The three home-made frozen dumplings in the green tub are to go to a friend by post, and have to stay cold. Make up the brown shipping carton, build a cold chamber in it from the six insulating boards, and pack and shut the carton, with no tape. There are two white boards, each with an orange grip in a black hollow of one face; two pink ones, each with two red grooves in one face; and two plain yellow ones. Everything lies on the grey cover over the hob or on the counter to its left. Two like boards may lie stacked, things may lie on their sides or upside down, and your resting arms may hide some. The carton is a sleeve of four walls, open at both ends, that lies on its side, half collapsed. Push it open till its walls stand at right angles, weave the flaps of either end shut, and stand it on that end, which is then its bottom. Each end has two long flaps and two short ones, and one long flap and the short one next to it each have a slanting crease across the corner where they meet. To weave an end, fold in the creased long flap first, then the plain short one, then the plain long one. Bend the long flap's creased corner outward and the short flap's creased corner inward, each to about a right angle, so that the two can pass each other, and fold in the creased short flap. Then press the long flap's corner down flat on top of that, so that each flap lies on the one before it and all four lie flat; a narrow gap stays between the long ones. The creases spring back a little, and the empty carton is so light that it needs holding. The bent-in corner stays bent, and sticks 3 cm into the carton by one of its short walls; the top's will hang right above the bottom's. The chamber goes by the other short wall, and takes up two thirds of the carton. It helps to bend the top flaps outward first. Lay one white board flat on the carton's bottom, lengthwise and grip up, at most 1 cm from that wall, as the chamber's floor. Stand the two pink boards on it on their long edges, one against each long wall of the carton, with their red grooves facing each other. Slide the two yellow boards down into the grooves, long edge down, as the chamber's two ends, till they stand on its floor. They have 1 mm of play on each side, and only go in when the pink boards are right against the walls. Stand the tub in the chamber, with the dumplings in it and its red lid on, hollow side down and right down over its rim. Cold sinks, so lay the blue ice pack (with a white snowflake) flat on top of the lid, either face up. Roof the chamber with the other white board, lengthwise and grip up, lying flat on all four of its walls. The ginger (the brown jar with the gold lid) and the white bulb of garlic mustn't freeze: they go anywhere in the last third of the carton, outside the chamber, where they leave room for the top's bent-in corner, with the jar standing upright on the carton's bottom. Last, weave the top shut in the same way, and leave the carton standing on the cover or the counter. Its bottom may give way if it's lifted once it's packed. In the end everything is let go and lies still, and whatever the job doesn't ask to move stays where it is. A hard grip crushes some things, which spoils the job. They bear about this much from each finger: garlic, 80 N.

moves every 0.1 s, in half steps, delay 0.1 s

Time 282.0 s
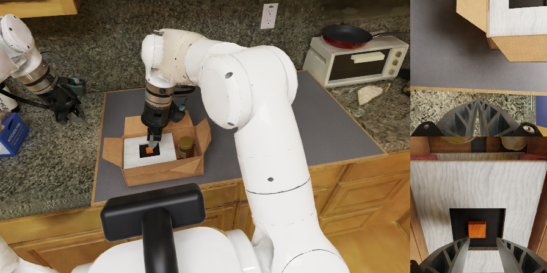C544 R456642390476597493522498402030e514552331 L409628398522595520522515404000e402557305

R497414505
R497446507
R497480507
hold
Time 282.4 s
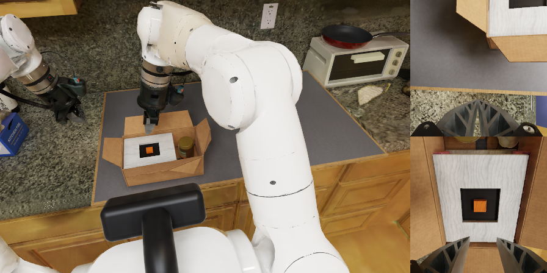C544 R456629391475597494521499402030e515550328 L409628398522595520522515404000e402557304

hold
hold
R527498513502500502470 L512498491505508505500
R553498528504500501470 L525498483508518511500
R565496536505502503484 L530496475508520511500
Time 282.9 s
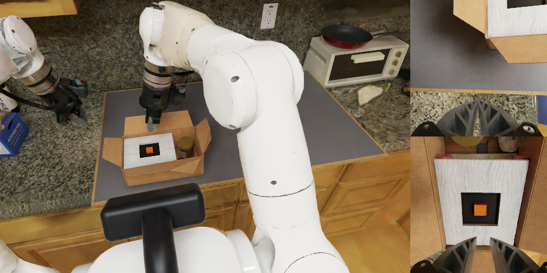C544 R459630392476597494522500402008e516550328 L411629397520596522518518403000e402555303

R562494534505502505500 L530496475506520509500
R566496533505504505500 L532496475506522511500
R564496534505504503500 L530496477508520511500
R564496534505502503500 L532496477508520509500
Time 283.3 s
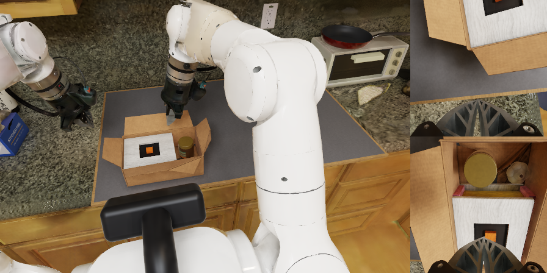C544 R472629399474597498521504402000e523549329 L417628393515596524502524403000e403551296

R564494534505502505500e547502511 L532496477508522509500
R564496534505502505500e549504510 L532496477508522511500
R562496534503502505500 L532496477508520511500
R565498536503502505500 L532496477508522511500
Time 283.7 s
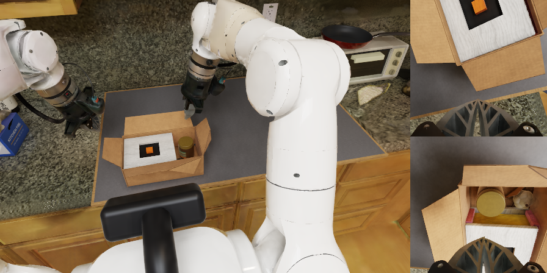C544 R485629405473596502521508402000e531549331 L423628388512595527485529405000e404548290

R564498534505504503500 L530496477506522511500
R564498532505504503500 L530496477506520511500
R564496534505502505500 L532496479508520511500e490498473
R565498536505502505500 L532496477508522511500e488500474
